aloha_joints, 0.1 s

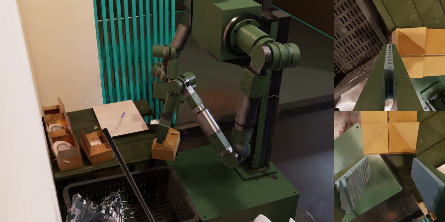R joints 119 -97 -136 -114 22 122 4, 302 -21 113, 13 21 -97, 84 -55 0, 50. L joints -97 -91 146 -130 -7 118 -29, 405 133 111, 14 -24 -96, -53 -84 13, 0. Torso joints 543. Base. Camera 887 1505 1128, -30 -80 -52, -94 35 0
[-1.697, -1.586, 2.548, -2.268, -0.123, 2.063, -0.513, 0.00, 2.070, -1.688, -2.370, -1.989, 0.387, 2.134, 0.069, 0.58, 0.543, 0.000, 0.000, 0.000]

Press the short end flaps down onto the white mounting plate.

[-1.678, -1.617, 2.446, -2.229, -0.237, 1.989, -0.488, 0.00, 2.053, -1.666, -2.383, -1.980, 0.376, 1.998, 0.061, 0.63, 0.543, 0.000, 0.000, 0.000]
